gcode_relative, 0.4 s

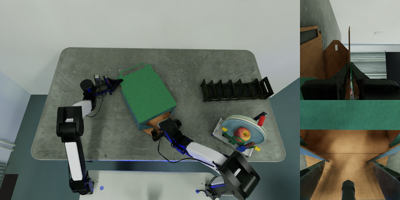R 314 -58 38, 62 34 -70, 47 -88 -1, 87. L 542 174 123, 47 -88 -1, 1 0 100, 3. Camera 15 13 959, 44 -1 -90, 2 -100 2

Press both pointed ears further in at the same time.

T1 G91 G1 X37.6 Y19.9 Z-2.7 A-0.3 B0.5 C0.1 S87.8
T2 G91 G1 X-0.1 Y-1.6 Z0.0 A0.0 B-0.3 C0.5 S0.0
